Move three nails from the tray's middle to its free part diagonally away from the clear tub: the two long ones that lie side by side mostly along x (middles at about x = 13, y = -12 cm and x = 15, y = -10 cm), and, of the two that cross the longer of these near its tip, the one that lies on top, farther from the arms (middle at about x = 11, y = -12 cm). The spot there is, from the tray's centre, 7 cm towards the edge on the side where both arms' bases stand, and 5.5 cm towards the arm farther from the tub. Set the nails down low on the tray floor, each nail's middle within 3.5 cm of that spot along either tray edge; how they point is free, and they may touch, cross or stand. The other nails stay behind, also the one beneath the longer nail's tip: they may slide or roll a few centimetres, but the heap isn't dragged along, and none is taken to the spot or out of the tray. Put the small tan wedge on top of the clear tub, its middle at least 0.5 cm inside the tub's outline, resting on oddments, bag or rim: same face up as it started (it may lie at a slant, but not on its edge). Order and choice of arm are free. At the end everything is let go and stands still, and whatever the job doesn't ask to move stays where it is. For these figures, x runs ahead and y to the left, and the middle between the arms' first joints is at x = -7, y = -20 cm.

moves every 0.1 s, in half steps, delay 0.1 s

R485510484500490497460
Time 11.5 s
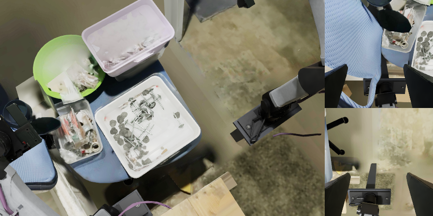C577 R559678374474587541581497558087 L411679273477589538582497556087

R471518468500482497460
R449530444501468496460
R436528429505458496466
R430528417506452495474
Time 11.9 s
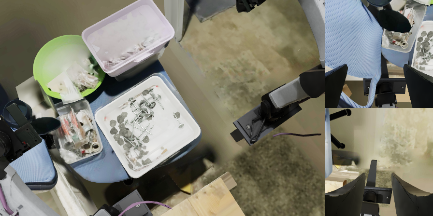C577 R551684366471590534572497570023 L411679273477589538582497556087

R430532417505452494491
R432536418505452494500
R432538421505452494500
R434538422505454494500
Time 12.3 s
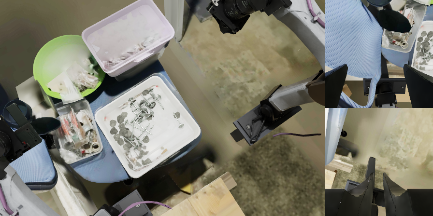C577 R538692352467591524548494588014 L411679273477589538582497556087

R434536422505454494500
R434538422505454494500
R431542423503452492500
R428548423503452490500
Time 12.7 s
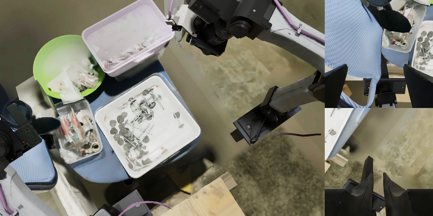C577 R526698338464592516522492597014 L411679273477589538582497556087

R428552423501452488500
R428550423502452491500
R428550423502450491500
R428550420500450490500
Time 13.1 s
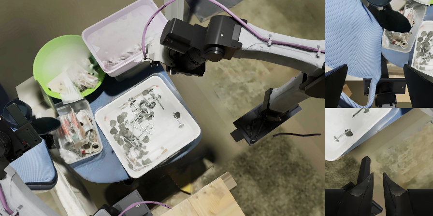C577 R513707325467594507495491599014 L411679273477589538582497556087

R424548418499448492500
R416538419500448497500
R410526414497446500500
R408524413496446502500
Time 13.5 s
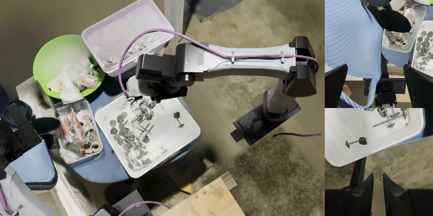C577 R502717313475597499468493594014 L411679273477589538582497556087

R409528411494444501500
R412534411496444499500
R415534410494444498500
R429548421495446496500
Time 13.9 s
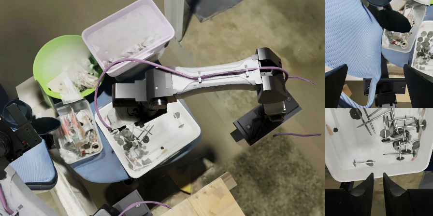C577 R488725299481598492443495582014 L411679273477589538582497556087

R439562431494448498500
R457568450496458499500
R468568463495466504500
R477550475496474505500
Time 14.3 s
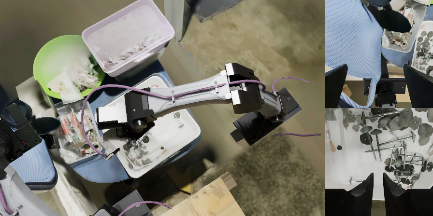C577 R480737292485598488427497568014 L411679273477589538582497556087

R496546482497480500500
R504542485497486498500
R505538486496488495500
R504530485496490495500
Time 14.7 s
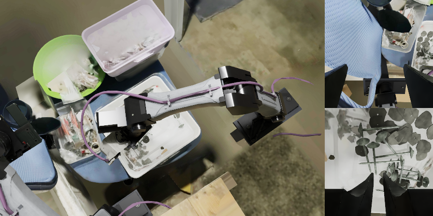C577 R480742291485598487423496564014 L411679273477589538582497556087

R502528484497490498500
R501522486496492499500
R502518484497494498500
R502512484497496498500
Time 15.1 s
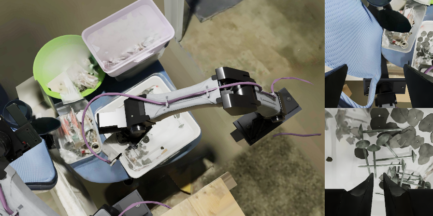C577 R480744291485598487422496562014 L411679273477589538582497556087

R501512486497496498500
R501512486496496499500
R501510486496496499500
R502510487
R503508490
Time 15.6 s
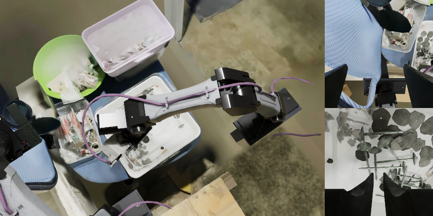C577 R480745290486598486421497561014 L411679273477589538582497556087

R501506496
hold
hold
hold
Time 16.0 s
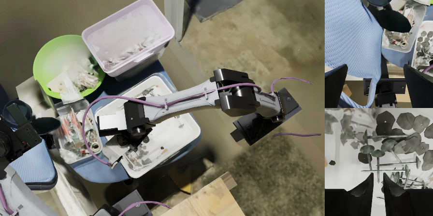C577 R480746289486598485420498561014 L411679273477589538582497556087

hold
R498510499
R496518495501500498500
R499524492
R500520493
R498514496
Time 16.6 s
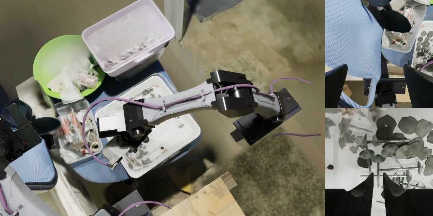C577 R479749288487598485420499560014 L411679273477589538582497556087

R498512499
R500514500
R503516500
R503516500
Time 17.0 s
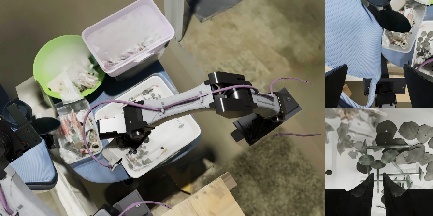C577 R479751288487598485420498560014 L411679273477589538582497556087

R500510500
R500504500
hold
hold
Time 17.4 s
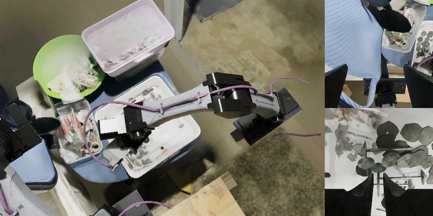C577 R479752288487598485420499560014 L411679273477589538582497556087

hold
hold
R498498499502500501485
R497498500502500501485
R499500502
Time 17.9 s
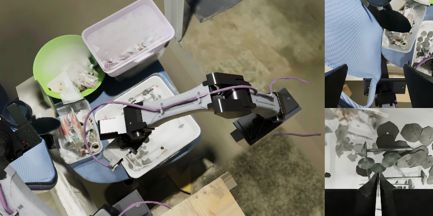C577 R479752288487598485420499560003 L411679273477589538582497556087

hold
hold
hold
hold
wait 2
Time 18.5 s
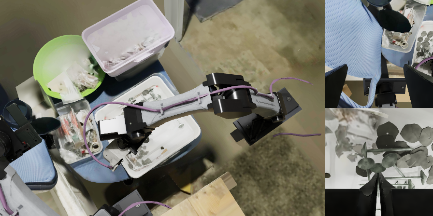C577 R479752288487598486420498560003 L411679273477589538582497556087

hold
R494490498499500502498
R488482499499500504498
R487474498
R488466499
R487452498
R485440496498500506498
R482430497497500508498
